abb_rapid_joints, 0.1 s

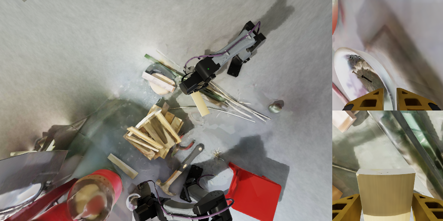R joints 59 112 104 -79 1 101, 201 -75 148, 4 3 -100, -68 -73 -5, 47. L joints 39 75 28 -10 1 92, 227 586 33, 42 33 -84, -68 -50 -54, 9. Camera 233 219 1007, 6 -15 -99, -92 -39 0
T_ROB_R: MoveAbsJ [58.6,112.0,103.8,-79.0,1.1,101.4], vmax, fine, tool0;
T_ROB_R: g_MoveTo 46.9;
T_ROB_L: MoveAbsJ [39.3,75.4,28.5,-10.4,0.7,92.3], vmax, fine, tool0;
T_ROB_L: g_MoveTo 8.8;

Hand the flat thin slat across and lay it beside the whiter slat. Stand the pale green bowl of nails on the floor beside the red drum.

T_ROB_R: g_MoveTo 3.5;
T_ROB_L: MoveAbsJ [39.7,75.6,27.1,-9.9,1.6,92.8], vmax, fine, tool0;
T_ROB_L: g_MoveTo 25.5;
